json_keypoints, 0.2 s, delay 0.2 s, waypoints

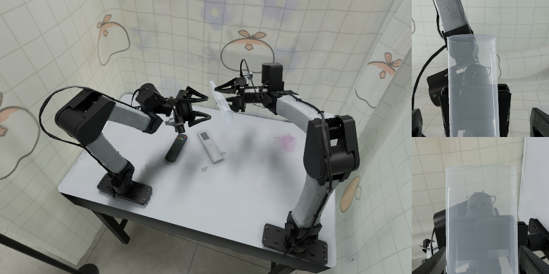R 315 46 288, -14 98 -17, -2 -17 -98, 51. L 242 73 283, 8 -99 15, -1 -15 -99, 78. Camera -295 -103 812, 61 20 -77, 31 -95 1
{"right": {"points": [331.7, -71.6, 308.2, 316.0, 51.7, 322.9, 314.5, 39.4, 253.0]}, "left": {"points": [232.5, 191.2, 265.4, 241.4, 65.5, 234.9, 242.2, 80.4, 332.0]}}

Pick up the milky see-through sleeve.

{"right": {"points": [331.4, -71.7, 306.9, 315.0, 48.0, 301.5, 314.6, 42.8, 271.8]}, "left": {"points": [234.0, 182.3, 268.7, 242.9, 56.6, 238.2, 244.1, 71.5, 335.3]}}
